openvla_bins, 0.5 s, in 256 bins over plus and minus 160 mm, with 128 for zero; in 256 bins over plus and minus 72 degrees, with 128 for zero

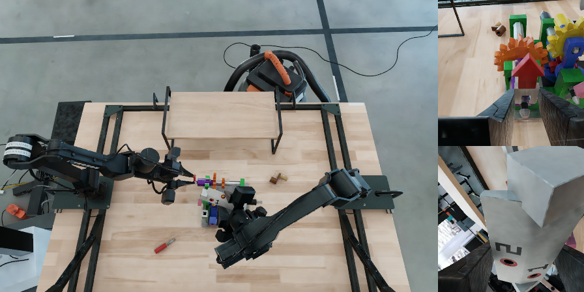R 16 168 881, -42 -46 78, -33 88 34, 48. L -94 114 963, 88 24 40, -5 91 -41, 19. Camera 1042, -2 -43 -90

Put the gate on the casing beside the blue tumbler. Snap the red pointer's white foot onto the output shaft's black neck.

127 144 134 139 136 110 110 128 128 128 128 128 128 24
